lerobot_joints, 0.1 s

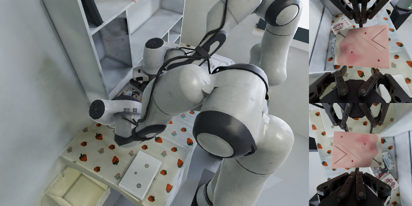R joints 27 9 9 -124 -2 137 -40, 459 46 191, 6 6 -100, 98 -21 5, 0. L joints 1 6 -5 -135 -39 135 127, 494 179 150, -3 -46 -89, -98 18 -6, 85. Camera 153 578 989, 28 -53 -80, -89 -46 0
{"right_j1.pos": 27.4, "right_j2.pos": 9.3, "right_j3.pos": 9.1, "right_j4.pos": -123.6, "right_j5.pos": -1.6, "right_j6.pos": 136.8, "right_j7.pos": -40.4, "right_grip.pos": 0, "left_j1.pos": 0.6, "left_j2.pos": 6.5, "left_j3.pos": -4.9, "left_j4.pos": -135.5, "left_j5.pos": -39.3, "left_j6.pos": 135.5, "left_j7.pos": 127.2, "left_grip.pos": 96}

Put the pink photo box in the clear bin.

{"right_j1.pos": 23.9, "right_j2.pos": -2.1, "right_j3.pos": 9.6, "right_j4.pos": -131.4, "right_j5.pos": 11.9, "right_j6.pos": 133.8, "right_j7.pos": -56.6, "right_grip.pos": 0, "left_j1.pos": -4.1, "left_j2.pos": -8.9, "left_j3.pos": -10.3, "left_j4.pos": -144.0, "left_j5.pos": -40.1, "left_j6.pos": 135.6, "left_j7.pos": 111.0, "left_grip.pos": 97}
